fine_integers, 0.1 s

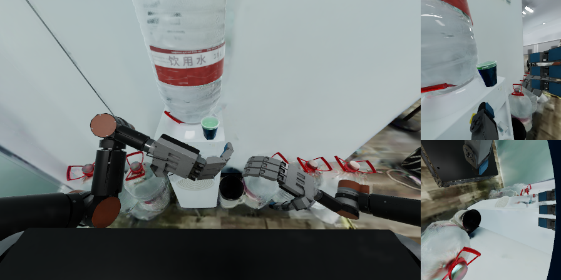R 382 -242 682, 14 38 -92, -84 -45 -31, 139, tips -102 -34 150, -161 -197 129, -134 -218 126, -104 -235 124. L 460 46 880, 93 -30 -22, -26 -94 20, 110, tips -103 45 145, -138 176 141, -108 191 140, -76 201 139. Base. Head 0 48. Camera 129 -1 1292, 67 0 -74, 0 -100 0
38221,-24160,68224,-23766,13488,888,13931,-10234,-3368,14953,-16126,-19718,12945,-13375,-21758,12574,-10385,-23468,12398,46015,4568,88025,22319,-1226,17186,10993,-10349,4477,14490,-13771,17558,14087,-10810,19100,14003,-7583,20129,13855,0,0,0,5,8355

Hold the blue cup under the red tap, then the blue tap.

37238,-22532,68600,-24825,12242,883,14021,-10235,-3366,14954,-16133,-19727,12939,-13403,-21796,12547,-10385,-23468,12398,46341,3165,91046,22264,-1209,17179,11398,-10314,4501,14486,-13752,17529,14095,-10791,19069,14010,-7568,20100,13860,2,0,-5,2,8351
